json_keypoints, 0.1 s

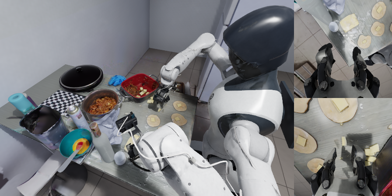R 409 -51 313, 7 33 -94, 98 -22 -1, 40. L 383 384 528, 42 -27 -87, -55 -84 -1, 51. Camera 265 591 1045, 25 -65 -71, -93 -36 0
{"right": {"points": [401.4, -90.5, 425.9, 379.9, -44.5, 313.0, 438.9, -57.7, 312.6]}, "left": {"points": [333.4, 415.7, 632.2, 364.0, 354.2, 527.6, 402.6, 413.3, 528.0]}}

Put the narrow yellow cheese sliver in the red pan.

{"right": {"points": [403.4, -88.6, 418.2, 384.9, -44.6, 304.9, 436.8, -55.0, 304.8]}, "left": {"points": [333.3, 415.7, 632.1, 364.0, 354.3, 527.5, 402.6, 413.3, 527.9]}}
